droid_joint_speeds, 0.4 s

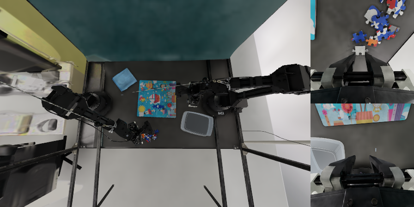R joints -4 -18 44 -1 65 0, 21 -227 124, 1 1 -100, 100 -8 1, 34. L joints -34 18 20 0 52 -56, -218 136 30, -1 -2 -100, -93 -38 2, 24. Camera -156 -10 807, 20 2 -98, 0 -100 -2

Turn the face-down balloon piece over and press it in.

[0.05, -0.40, 0.56, 0.00, -1.59, -0.02, 0.44, 0.54, -0.72, 0.88, -0.11, -1.45, -0.36, 0.73]
